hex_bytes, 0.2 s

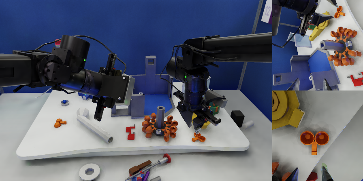R 174 408 517, 11 99 8, 47 2 -88, 27. L -19 284 508, 79 47 41, -23 83 -51, 31. Camera 465, 0 48 88, 100 0 0

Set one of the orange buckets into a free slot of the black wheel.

8017FD7F88077FE804B1080A81F87781F8738E8A87
